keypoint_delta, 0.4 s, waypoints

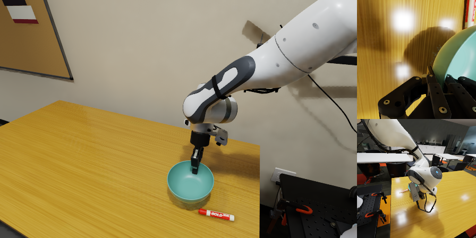R 66 552 484, -12 93 -36, -31 -38 -87, 9. Camera 612, 0 53 85, 100 0 0

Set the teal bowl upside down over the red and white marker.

R495439420534505600541530613
